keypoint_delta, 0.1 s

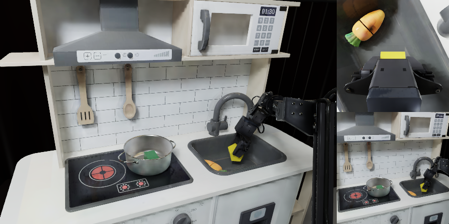R 212 358 613, -42 91 1, 7 2 100, 39. Camera 356, 1 38 93, 100 -3 0

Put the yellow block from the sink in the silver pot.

R448449472503502552502500474
